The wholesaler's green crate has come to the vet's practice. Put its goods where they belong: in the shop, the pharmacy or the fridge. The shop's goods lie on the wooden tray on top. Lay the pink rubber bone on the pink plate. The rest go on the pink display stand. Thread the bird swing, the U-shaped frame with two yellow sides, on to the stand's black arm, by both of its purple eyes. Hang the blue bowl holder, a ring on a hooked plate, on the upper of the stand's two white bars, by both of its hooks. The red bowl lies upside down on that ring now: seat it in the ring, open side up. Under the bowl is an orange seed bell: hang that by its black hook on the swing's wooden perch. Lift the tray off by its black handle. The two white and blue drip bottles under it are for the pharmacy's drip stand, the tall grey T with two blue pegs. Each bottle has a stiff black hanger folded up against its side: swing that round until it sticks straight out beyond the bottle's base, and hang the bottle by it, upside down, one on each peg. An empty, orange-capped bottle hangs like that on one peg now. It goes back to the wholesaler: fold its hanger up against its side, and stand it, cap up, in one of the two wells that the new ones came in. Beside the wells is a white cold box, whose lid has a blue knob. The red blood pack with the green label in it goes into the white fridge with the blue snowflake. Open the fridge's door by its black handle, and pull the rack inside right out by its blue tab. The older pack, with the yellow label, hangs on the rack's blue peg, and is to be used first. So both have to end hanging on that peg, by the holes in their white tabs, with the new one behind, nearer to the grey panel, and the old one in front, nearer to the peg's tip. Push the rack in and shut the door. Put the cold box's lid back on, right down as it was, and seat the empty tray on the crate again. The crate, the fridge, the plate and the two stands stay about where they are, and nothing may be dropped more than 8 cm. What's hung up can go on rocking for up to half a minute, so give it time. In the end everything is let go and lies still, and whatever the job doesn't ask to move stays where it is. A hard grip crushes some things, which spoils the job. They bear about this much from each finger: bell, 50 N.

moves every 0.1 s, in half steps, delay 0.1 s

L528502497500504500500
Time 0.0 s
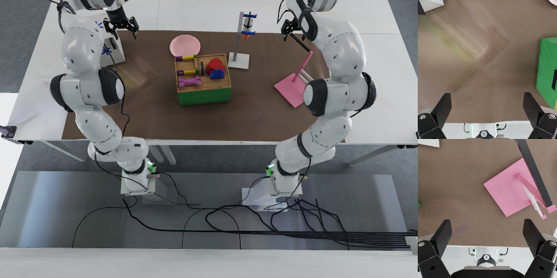C569 R605715467501600491600499502088e606655354 L399717470504599489600496502089e402657359

L556502494502506500500
L582502489502508500500
L594504487504508500500
L598504485504508502500
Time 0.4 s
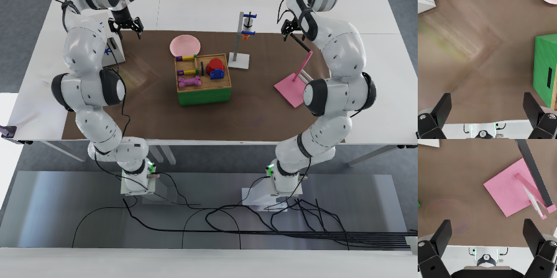C569 R605715467501600491600499502088e606655354 L407717470504599488600496498089e403657359

L595504481506508502500
L593502479506508502500
L589502477506506502500
L587500475506506502500
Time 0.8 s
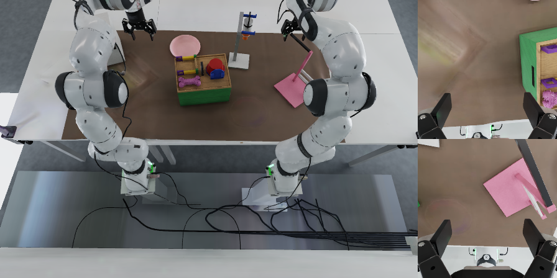C569 R605715467501600491600499502088e606655354 L422718470503599489600496492089e405657359

L585500475508506502500
L585500475508506502500
L585500475508508502500
L585500475506508502500
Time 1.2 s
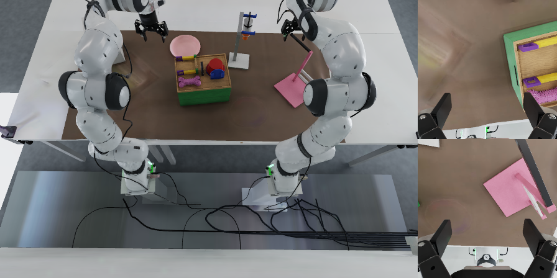C569 R605715467501600491600499502088e606655354 L436718468503600491599496487089e407656358

L585500475506508502500
L585500479506506502500
L585502481508506502500
L586504485508506504500
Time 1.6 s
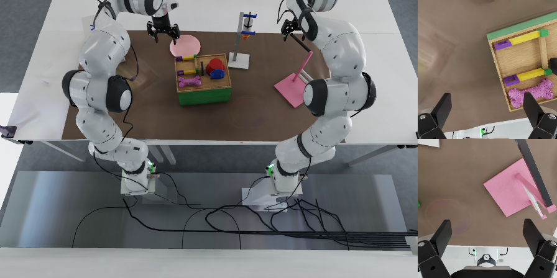C569 R605715467501600491600499502088e606655354 L452718464503600492598496481089e410656357

L586506487506508504500
L586506491506508504500
L586508497506508504500
L586506501508508506500
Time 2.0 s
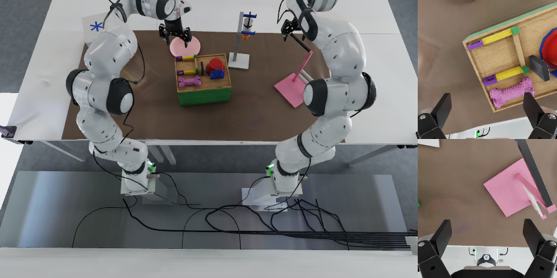C569 R605715467501600491600499502088e606655354 L464719461503600493597496477089e412657357

L588502505508508506500
L590500505506508504500
L592498505506508504500
L592500507506506504500
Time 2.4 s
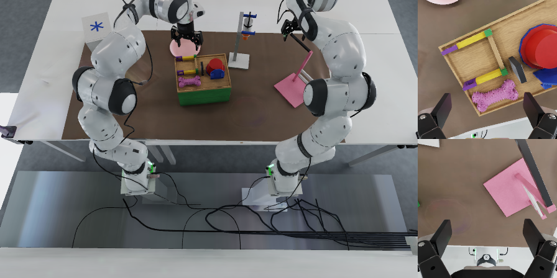C569 R605715467501600491600499502088e606655354 L477720459502600495596497471089e415658359

L592500507508506504500
L594500507508508504500
L594500507508508504500
L594502507506508504500
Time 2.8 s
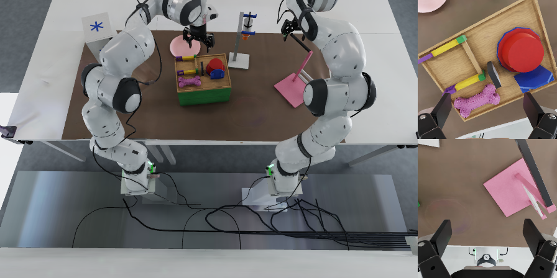C569 R605715467501600491600499502088e606655354 L493721457501600497594498466089e420661364

L594506509506508504500
L566504510504504504500
L556512510504502504500
L548518508504502504500
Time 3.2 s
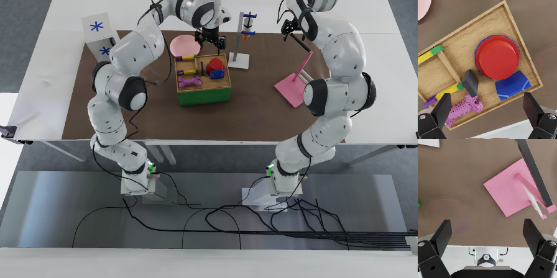C569 R605715467501600491600499502088e606655354 L504722457502600498592498462089e424663368

L544518506504502504500
L534512507504502504500
L522516509506500504500
L512518512506498502500
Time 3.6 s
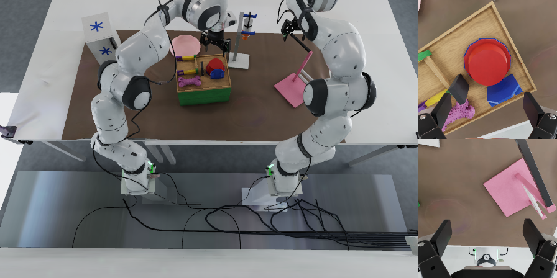C569 R605715467501600491600499502088e606655354 L509726456501600498592498460089e427666370

L508520512506498502500
L504522510506498502500
L502522508506498504500
L500522506506498504500
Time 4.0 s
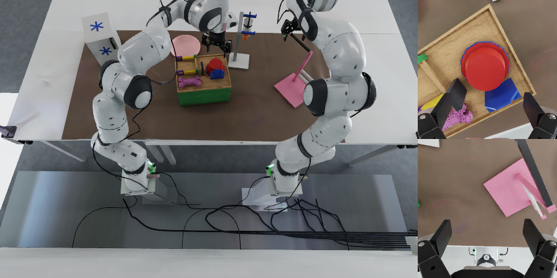C569 R605715467501600491600499502088e606655354 L511728457501600498591498460089e427666371

L498522504506498504500
L498522504506498504500
L498516504506498504500
L496510504506498504500
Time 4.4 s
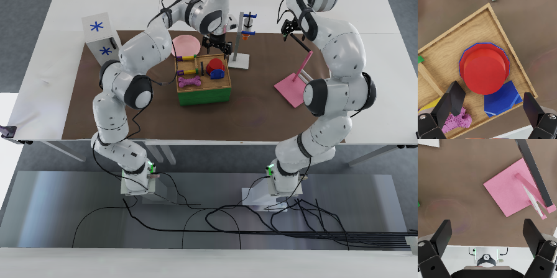C569 R605715467501600491600499502088e606655354 L511731457501600498591498459089e427667371

L496506504506496504500
L496502506506496504500
L496502506506498504500
L496502506506498504500
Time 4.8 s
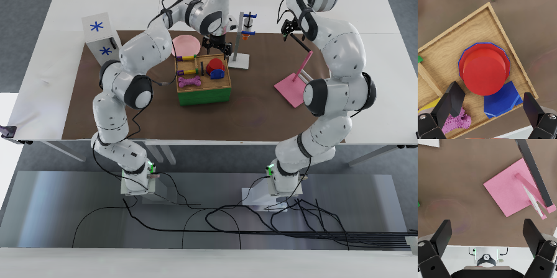C569 R605715467501600491600499502088e606655354 L511732457501600498592499460089e428667371

hold
hold
hold
hold
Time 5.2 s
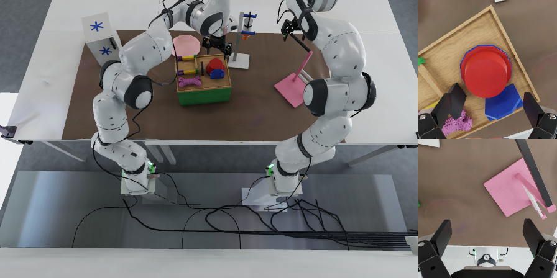C569 R605715467501600491600499502088e606655354 L511732457500600500592500460089e428667371

L496498500
L496498498
L498498498
L498498498
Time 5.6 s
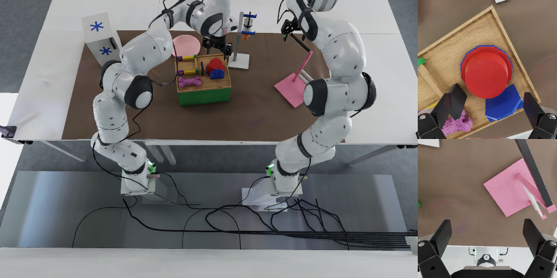C569 R605715467501600491600499502088e606655354 L511732458499600500592501460089e428667371

L498498496
L498498498
L498498498
hold
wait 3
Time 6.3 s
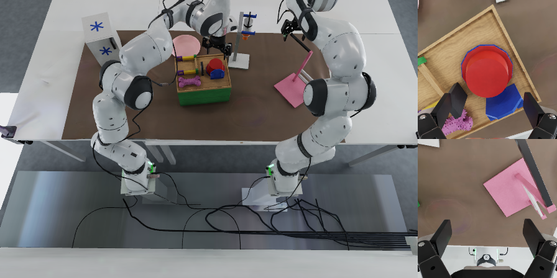C569 R605715467501600491600499502088e606655354 L511732457499600501592501460089e428666371

hold
L500526500
L500552500
L500574500
L498586500
L498578500
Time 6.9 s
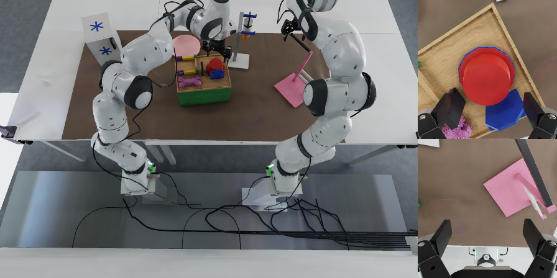C569 R605715467501600491600499502088e606655354 L511739458500600501592501460089e428666371

L498568500
L500542502
L502522504
L504506504
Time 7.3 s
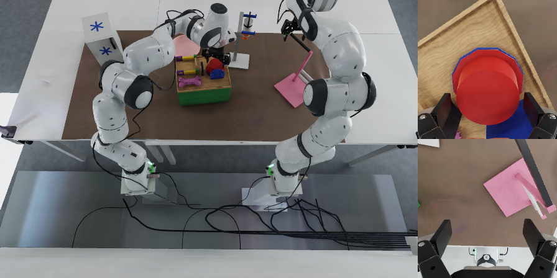C569 R605715467501600491600499502088e606655354 L510749457499600501592501460089e427666371

L504500506
L504500506
L504500506
R472500493500512500460 L504500506500498498460
R445500486502526500460 L504500506500498500460
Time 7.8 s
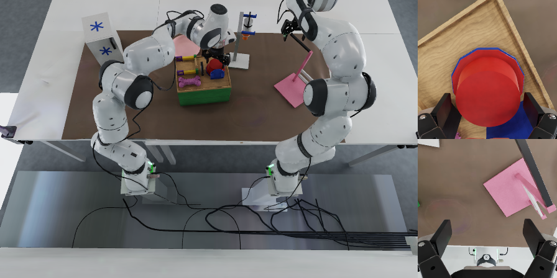C569 R605715467501600491600499502087e606655354 L510749457499600501592501460087e427666371

R429500480502532498460 L504470504500498500460
R423500475502532500463 L504442502498500500460
R429498473502530500478 L504418500498500500460
R437496472504530502490 L500402496498500500460
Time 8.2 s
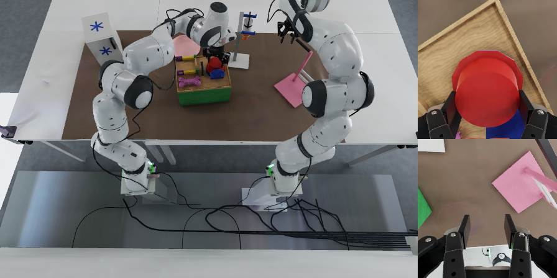C569 R595715466501600491599498486036e605655353 L511744458500600502592501461075e427666371

R437496472504532502500 L498396494
R439498472504530502500 L494398492
R431498468504532502500 L480402487496502494490
R425498469504534504500 L465408483496502488490
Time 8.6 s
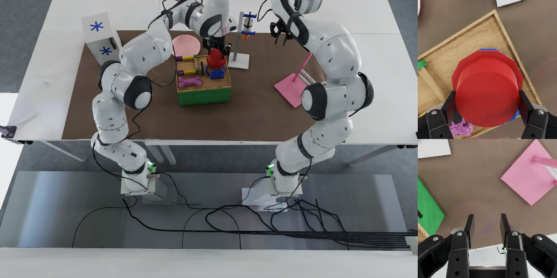C569 R587715464502600492596496474036e604655352 L511731459501600503592500462075e427666370

R435498470504530504500 L463428479496504486490
R431498470504532504500 L447440472495506480490
R425498469504536504500 L433452462495506474490
R413498465504540504500 L418466459495506468490
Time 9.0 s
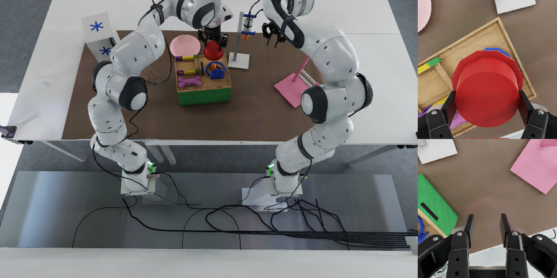C569 R577715461501600493591496459036e603654350 L506720460508600503593494463075e423663366

R407498463504542502500 L406472457499506466490
R407498463504544502500 L400476458501504464490
R407498463504544502500 L402476455503504464490
R409498465504544504500 L404478453503504462490
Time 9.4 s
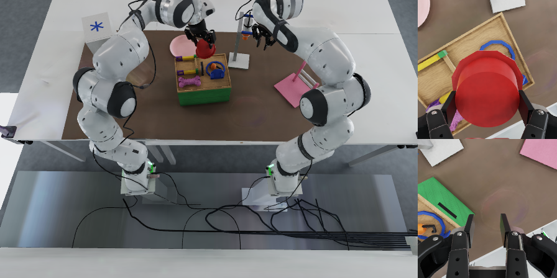C569 R564715458501600494581496441036e601654349 L494715458524597502590479462075e414657355

R411498465504544504500 L408478455505504462490
R411498465504544504500 L412476457505504462490
R411498465502544504500 L414476459505502460490
R411498467502544504500 L418474459507502460490
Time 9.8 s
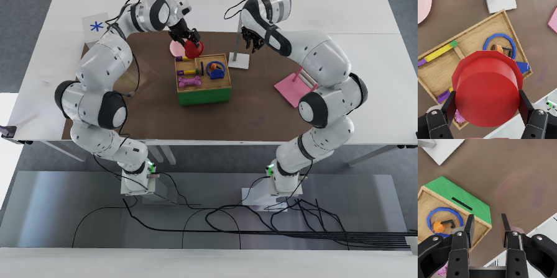C569 R550715454501600496566497425036e599654348 L479711455540592503585464462075e408653342

R409500469502544504500 L421472461507504460490
R407500473502544502500 L423470463507504460490
R405500475502544502500 L425468463507504458490
R405502479502544502500 L426466459505504458490
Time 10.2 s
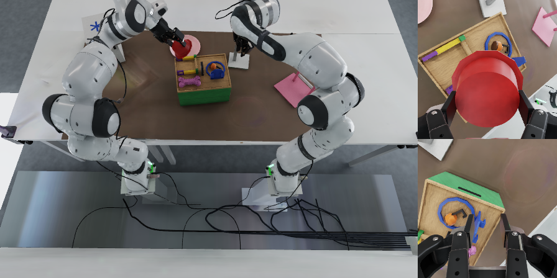C569 R537715448500600497548498412036e597654347 L465708453555583505578450462075e403652332

R405500483502544502500 L428464457505506458490
R405504487502542502500 L428462457507506458490
R408508489502542500500 L430458456506506456490
R422524495502536500500 L437458460507506458490
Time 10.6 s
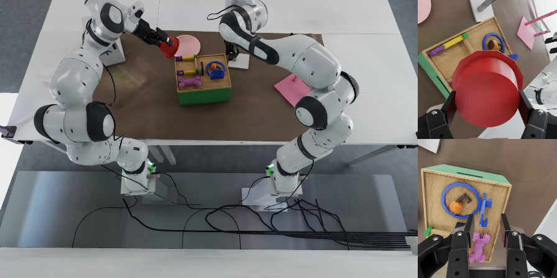C569 R522716443499600498525498403036e594655349 L450704450571571506567436461075e399653326

R438532500502528498500 L447460462507506462490
R456536506504522498500 L459462467507506466490
R474524511504514498500 L483468473507506474490
R486524510504508498500 L489470476507506476490
